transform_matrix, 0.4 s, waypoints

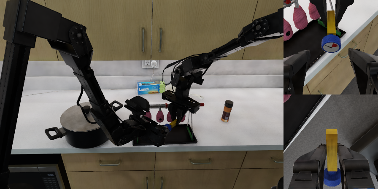R 383 -112 164, 1 0 -100, -75 -66 -1, 14. L 328 -43 176, 63 -69 -35, -74 -67 0, 52. Camera -189 44 591, 88 -3 -47, -3 -100 0
right matrix: 0.663 -0.748 0.008 0.383 -0.748 -0.663 0.003 -0.112 0.003 -0.008 -1.000 0.164; gripper: 0.014
left matrix: 0.234 -0.742 0.628 0.328 -0.260 -0.670 -0.695 -0.043 0.937 -0.001 -0.350 0.176; gripper: 0.052

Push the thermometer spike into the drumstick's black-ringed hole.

right matrix: 0.663 -0.748 0.007 0.383 -0.748 -0.663 0.003 -0.112 0.002 -0.008 -1.000 0.164; gripper: 0.000
left matrix: 0.238 -0.743 0.625 0.326 -0.263 -0.669 -0.695 -0.043 0.935 0.001 -0.355 0.173
